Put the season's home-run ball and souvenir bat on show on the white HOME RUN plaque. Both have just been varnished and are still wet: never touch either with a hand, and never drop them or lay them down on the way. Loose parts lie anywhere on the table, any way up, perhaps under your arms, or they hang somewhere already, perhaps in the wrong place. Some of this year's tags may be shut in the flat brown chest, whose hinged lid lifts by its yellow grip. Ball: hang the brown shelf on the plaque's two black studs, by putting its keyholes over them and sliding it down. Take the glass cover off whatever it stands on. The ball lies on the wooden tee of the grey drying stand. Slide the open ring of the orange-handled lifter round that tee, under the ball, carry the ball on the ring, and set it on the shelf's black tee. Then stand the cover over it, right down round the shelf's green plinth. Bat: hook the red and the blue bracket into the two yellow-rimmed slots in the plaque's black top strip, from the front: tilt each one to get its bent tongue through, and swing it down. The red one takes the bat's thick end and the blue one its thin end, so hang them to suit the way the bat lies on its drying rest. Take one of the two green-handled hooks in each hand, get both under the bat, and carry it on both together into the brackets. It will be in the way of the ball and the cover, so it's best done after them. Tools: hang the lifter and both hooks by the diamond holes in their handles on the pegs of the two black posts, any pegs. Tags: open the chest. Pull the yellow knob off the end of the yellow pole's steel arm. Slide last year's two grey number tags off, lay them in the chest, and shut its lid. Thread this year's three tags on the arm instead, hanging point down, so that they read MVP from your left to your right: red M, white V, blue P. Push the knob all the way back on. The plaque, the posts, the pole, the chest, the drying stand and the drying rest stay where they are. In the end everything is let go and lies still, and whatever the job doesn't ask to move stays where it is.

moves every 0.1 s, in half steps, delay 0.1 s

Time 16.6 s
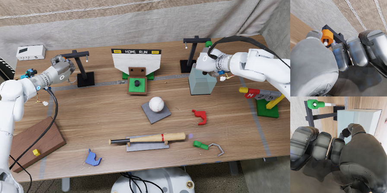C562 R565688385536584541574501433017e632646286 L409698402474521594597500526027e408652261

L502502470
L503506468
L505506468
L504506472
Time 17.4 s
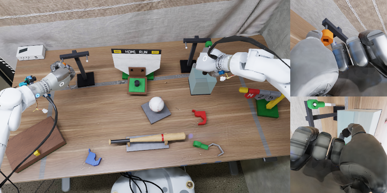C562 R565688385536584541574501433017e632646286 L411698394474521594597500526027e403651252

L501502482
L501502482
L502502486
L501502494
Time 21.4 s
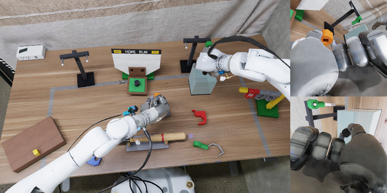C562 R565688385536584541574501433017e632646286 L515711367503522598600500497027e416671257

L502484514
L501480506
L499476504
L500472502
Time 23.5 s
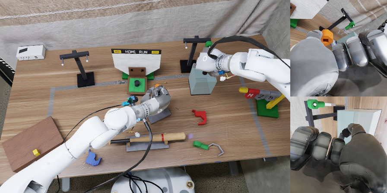C562 R565688385536584541574501433017e632646286 L514696368503521598600500496027e415666260

L435480519
L412492538
L401498554
L403502569
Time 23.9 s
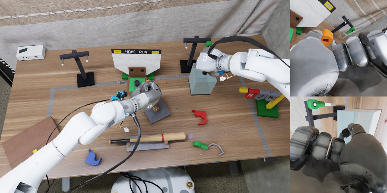C562 R565688385536584541574501433017e632646286 L501694374504521598600501496027e411662259

L414500576
L447498571
L477500563
L502502553
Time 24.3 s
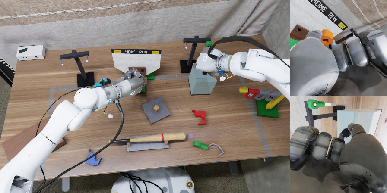C562 R565688385536584541574501433017e632646286 L489694387502521598600501498027e412659262

L509504552
L509504550
L509504550498502500490
L506502531
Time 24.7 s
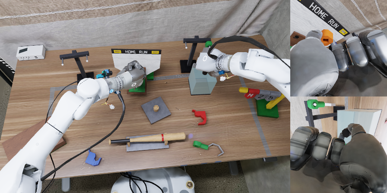C562 R565688385536584541574501433017e632646286 L490696397503522598600501497027e417660269

L502498514
hold
L502504498
hold
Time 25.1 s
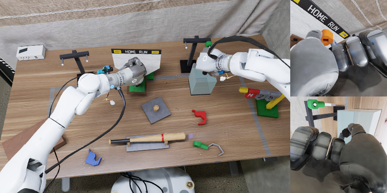C562 R565688385536584541574501433017e632646286 L491695398503522598600501497027e419659271

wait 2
L500506502
L499512504
L499516504
L500518502500500498490
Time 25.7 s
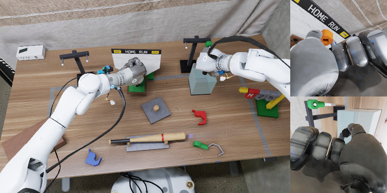C562 R565688385536584541574501433017e632646286 L490696399503521598600501497027e419660271

L502518500
L500520498
L500520498
L500518500
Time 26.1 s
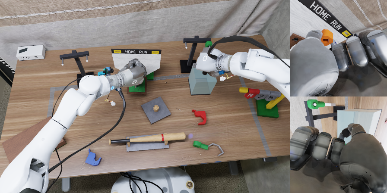C562 R565688385536584541574501433017e632646286 L491699400503521598600500496027e420661271

L500520498
L500520498
L498516498
L498512498
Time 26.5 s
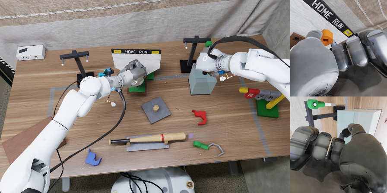C562 R565688385536584541574501433017e632646286 L491701400503520598600500496027e420662271

L498508498
L501508496
L501508496
L500508498
L500504498
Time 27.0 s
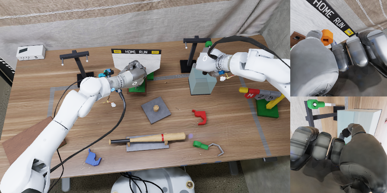C562 R565688385536584541574501433017e632646286 L491701400503521598600500496027e421662271

hold
hold
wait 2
L497500481
R498500500 L495500463
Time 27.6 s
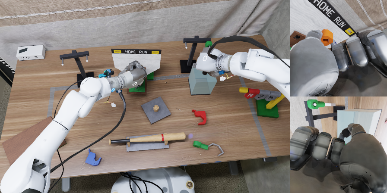C562 R565688385536584541574501433017e631646287 L491702398503521598600500496027e419662269

R462498500500498500490 L494502447
R423494499 L490502440
R379488497 L489500422502502502490
R363484496 L489498409
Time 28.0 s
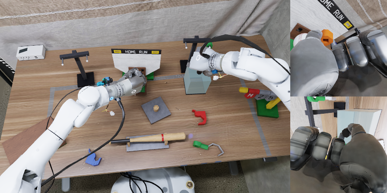C562 R553687386536584541574501433017e625648292 L490701387503520598600501496027e413662262

R355478493 L487498425500496502490
R358476490 L483498447500490502490
R364474490 L457496478501482504490
R364472488 L432496494501478504490
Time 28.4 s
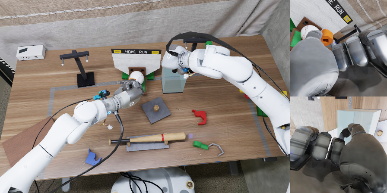C562 R526682384536584542575501433017e608650303 L486701376497520598600502503027e407660252

R364474490e409468545 L396494519502476502490
R366478493500502500490e403458543 L376494533500478502490
R390492508501506496490 L362492549500480500490
R411504517501508496490 L362490557500484498490
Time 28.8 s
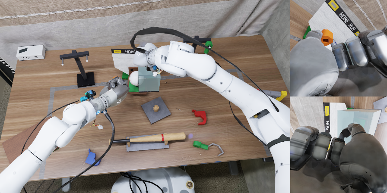C562 R500678383536584541574502432017e591646310 L464701381483520596598503517027e404657248

R443516528501510496490 L369486564501484496490
R465520535500510498490 L373482568503484496490
R484522544500506498490e469470508 L408482565502490498490
R495522552e477466507 L435484561502494498490
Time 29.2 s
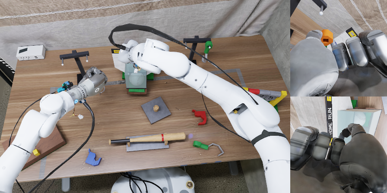C562 R491681390538584539570501429017e578643313 L441700392474521594597502526027e404655250

R504516559 L472486538
R502516557 L490490517
R499512532 L501494504
R503506510 L502494502
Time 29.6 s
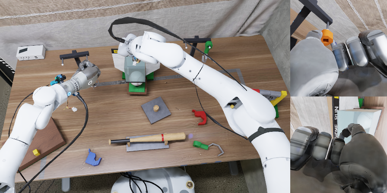C562 R491684400540583539569501428017e574638313 L438699397473521594596501527027e406656254

L500494502
L500496502
hold
hold
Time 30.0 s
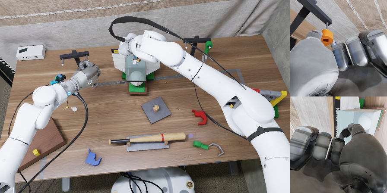C562 R491684400540583539569501428017e573638313 L438698397474520594596501527027e406656254

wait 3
R497512504 L499500506
R497524506502500500490 L498500514498500498490
R499540504 L497500518
R502552500 L495498520
R502556498 L495500520
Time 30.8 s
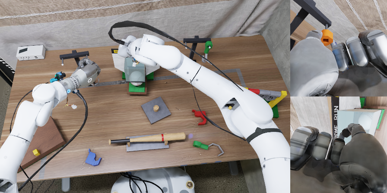C562 R490689400539582541570502428017e573641313 L437698400474521594596500527027e407656257

R504558501 L495500521
R504558501 L495502521
R506558501 L495500521
R502538498 L498500514
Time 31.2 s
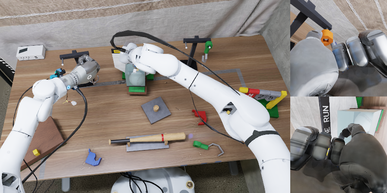C562 R491699401540582541570502428017e573645312 L436698404474522594596500527027e409656260

R502534498 L498500512
R502530502 L498504512
R504534501 L498504512
R504526499 L499502508
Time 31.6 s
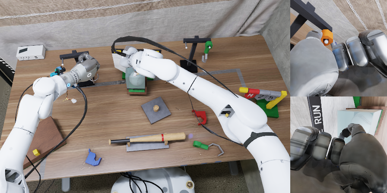C562 R491705401540582540570502428017e573647311 L436699406474521594596500527027e410656262

R502520500 L499500504
R500518500
R502520500
R502518500
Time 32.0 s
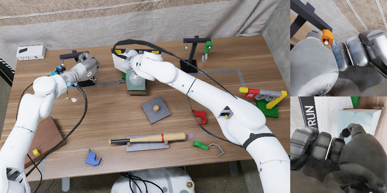C562 R491708400540582540570502428017e572649311 L436699407474521594596500527027e411656263

R502516500
R502518500
R502516500
R502510500
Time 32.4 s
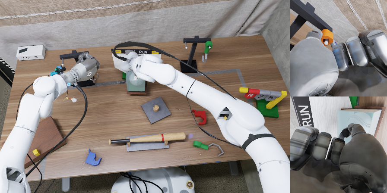C562 R491710401540582540570502428017e572650311 L436699407474521594596500527027e411656263

R502506500
R502506500
R502506500
R502506500
R502504500
R502504500
R502504498
R502504498
R502504498
R502504498
R502504498
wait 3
R504504499500500502490 L500500500500500500526
R506504499 L500500500500500500526
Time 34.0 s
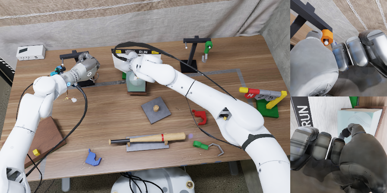C562 R491711401539583540569502428017e572650311 L436699407474521594596500527028e411656263

R504506499 L500500500500500500520
R502506498 L502500500
R500506498 L507496477
R500506498 L515490452
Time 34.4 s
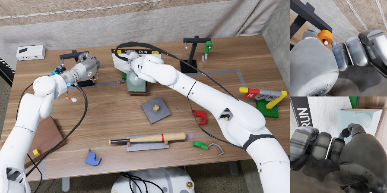C562 R491711401539583540569503428017e573650311 L436698406474521594596500527047e410656261

R500506498 L515490438
R500506498 L513496435
R500506498 L506500458
R500506498 L501506480
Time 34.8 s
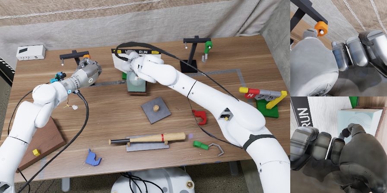C562 R491711401539583540569503428017e573650311 L439695396474521594596500526047e405655254

R500506498 L497506493
R500506498 L498504498
R500506498
R500506498
R500506498
R500506498
R500506498
R502506498
R502506498
R501506496
R501506496
R501506494
R501504492
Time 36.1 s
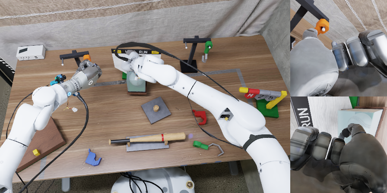C562 R491711401539583541569503428017e573650310 L439696395474521594596500527047e405655253

R501504494
R501504494
R501504496
R501504496
R501504496
R501504496
R501504496
R501504496
R500504498
hold
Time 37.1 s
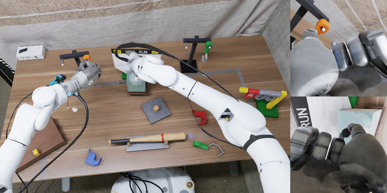C562 R491711400539583540569503428017e573651310 L439696395474521594596500527047e404655252

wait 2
R500502500502500500526 L513510478497480490523
R500502500502500500526 L527520455493460481523
R500502500500498500519 L538540431486444472512
R497490506502500502505 L526534447489462480500
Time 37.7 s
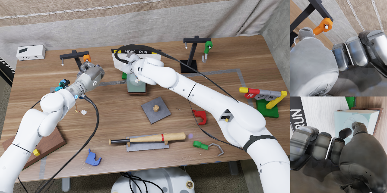C562 R492713399539583540570502428035e574652310 L441699389452530583585490552069e404658248

R495488507 L524538443487456478500
R486468496 L509548421475436466500
R476450484502498502500 L521558394466432457500
R469438477 L510560386456440453500
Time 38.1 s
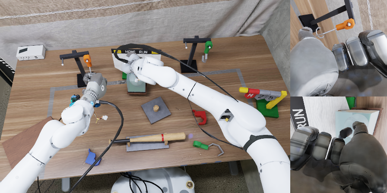C562 R490709398539583540569502428036e574651310 L442708373433554551554487583069e406664245

R473438476 L498562387449448450500
R484460486 L484562385445458448500
R490480497 L476564383444466443500
R498496502 L459574377446476440500
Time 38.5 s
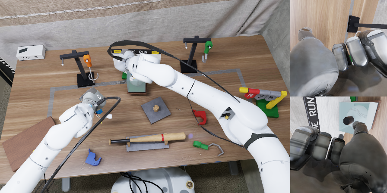C562 R487702395538583541570503429036e574649311 L444722348454589503526510596069e406665240

L452578374453482435500
L444584371468490429500
L444588369483494423500
L451576376500498427500
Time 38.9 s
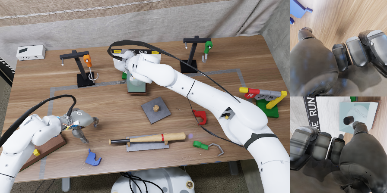C562 R487702395538583541570503429036e574649311 L439734325507598482531515594069e402661229

L466562388512500429500
L479538432508498459500e522548491
L489522476498494486500
L499498506
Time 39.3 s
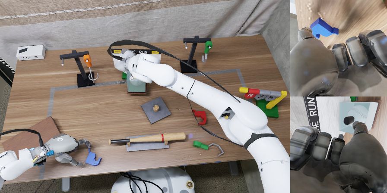C562 R487702395538583541570503429036e574649311 L435742310536592487534500594069e403665224

L499500504
hold
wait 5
L507520497
L513538492
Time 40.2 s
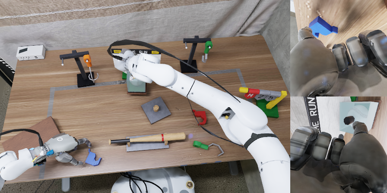C562 R487702395538583541570503429036e574649311 L435743310536592487533500594069e404667224

L518540490500502500500
L515534492
L513526494
L511520495
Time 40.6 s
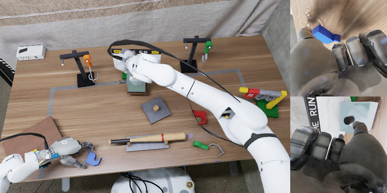C562 R487702395538583541570503429036e574649311 L438751309535593487534500594069e406670224

L507512497500500498460
L504504499500500498460e493490505
L502500498500500500460e492488503
L499500496500502502460
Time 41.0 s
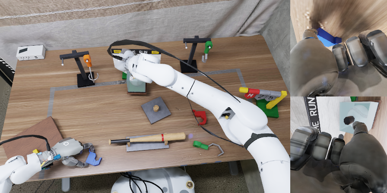C562 R487702395538583541570503429036e574649311 L438752309536592488533500594047e406670224

L502500498500502500460
L502500498500502500460
hold
hold
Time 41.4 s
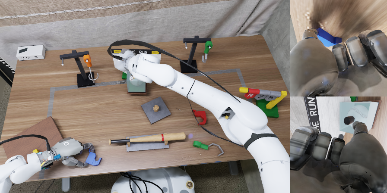C562 R487702395538583541570503429036e577650310 L439752309536592487534500594047e405669224

hold
R501492468502488514500 L500500498
R499484437504476531500 L500502498
R502488428501472533500 L501472496
R496492431500474528500 L501440496
R493488434502474531500 L508418511497494492490
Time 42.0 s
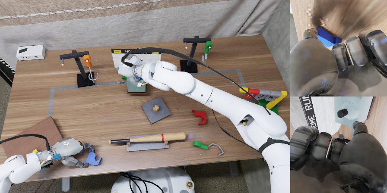C562 R486698384512588547578520441036e592655307 L439746309537592488534499594047e404667223

R496490433501474533500 L519416525494486483490
R499494435502474529500 L522440531495486479490
R497496439502476527500 L520462527495488481490
R496494443500478526500 L533458551494486471490
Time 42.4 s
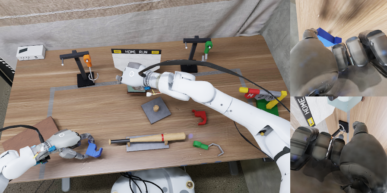C562 R484694372484586549581539457036e606660300 L443733315550586489525498597047e403664223

R498496443501478524500 L547442578494484459490
R497494439500476526500 L558430599492488454490
R495494435502474531500 L563422610492494454490
R497496437500474530500 L562410616498502461490
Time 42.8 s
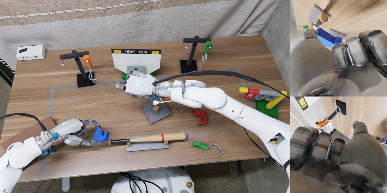C562 R482691361459579545577557471036e613663295 L453720331574566488516499599047e408670233

R499500439500476526500 L560404618499506465490
R496492431501472533500 L552408604500508474490
R492484418502466541500 L544418589501508480490
R498498447501478524500 L525450552502506488490
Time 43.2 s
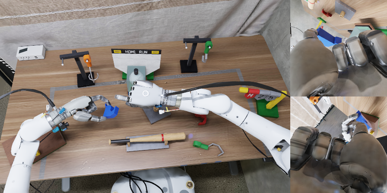C562 R481686346431564535564576488036e616666291 L463704349585550483521498598047e415675250

R500512484497494504500 L509476523
R501510496 L501494506
R499504496
R501504496
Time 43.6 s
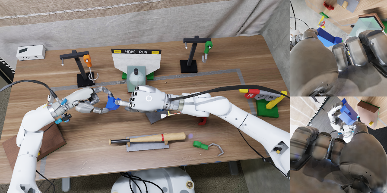C562 R481687345429563533563577489036e616667290 L465702352586549482522497597047e418674256

R501504496
R501502496
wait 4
R485516506500500502500
R470532514499500504500
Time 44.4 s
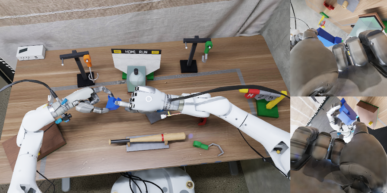C562 R480688344429563532563577490037e615668290 L465701352586548482522497597047e418674256

R467536515
R476528515
R482518514
R482514512
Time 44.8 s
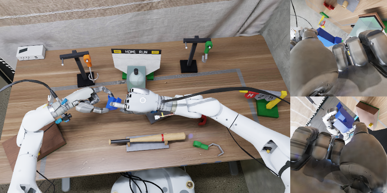C562 R475694346428562532562577489037e609670292 L465701352586548482522496597047e418674256

R491508509500502502461
R497500506500500502461
R501500504500500502486
R501502504500500500486
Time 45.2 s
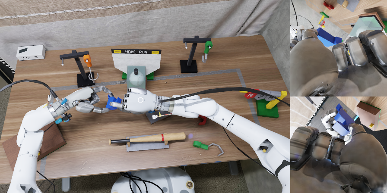C562 R473695347428561531561578489017e608671293 L465701352586548482522496597047e418674256

R499502504502502500486
R499502504
hold
hold
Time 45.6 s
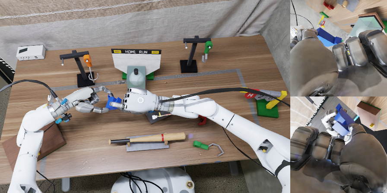C562 R473695347428561532561578489018e607671293 L465701352586548482522497597047e418674256

hold
L500500500500500500526
L500500500500500500526
R502500502 L500502500500498500520
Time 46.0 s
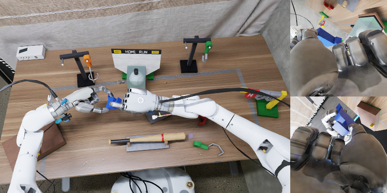C562 R473695348428561533561578489018e608671292 L465701352586548482522497598064e418674256

R500496498 L500502502
R511484495502498498490 L467486507
R523472493505498497490 L435468513
R516466514514496490490 L411462503516496518470
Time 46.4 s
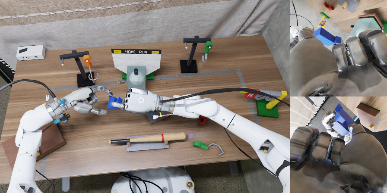C562 R476694347429562533563577490018e608669294 L459700352586548481522498597066e417672256

R501468533523496481490 L403468486531494535470
R484472570530502460490 L394482462547492553488
R472480597535510442490 L394496448555492565500
R464480608540518435490 L403508431559496569500
